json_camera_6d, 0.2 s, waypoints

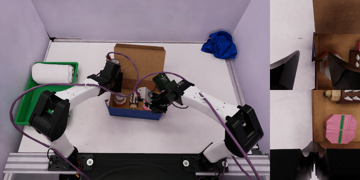R 86 101 927, -54 40 74, 11 -84 53, 2. L -119 -19 1025, 5 -17 98, 99 11 -3, 57. Camera 943, 0 -52 -85
{"right": {"position": [0.086, 0.101, 0.927], "rotation": [-0.838, -0.362, -0.409, 0.107, -0.843, 0.527], "gripper": 0.002}, "left": {"position": [-0.119, -0.019, 1.025], "rotation": [0.106, -0.979, -0.176, 0.993, 0.114, -0.033], "gripper": 0.057}}

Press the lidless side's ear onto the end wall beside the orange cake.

{"right": {"position": [0.085, 0.115, 0.928], "rotation": [-0.837, -0.391, -0.382, 0.108, -0.803, 0.586], "gripper": 0.000}, "left": {"position": [-0.112, -0.046, 1.015], "rotation": [0.068, -0.959, -0.274, 0.995, 0.085, -0.050], "gripper": 0.093}}
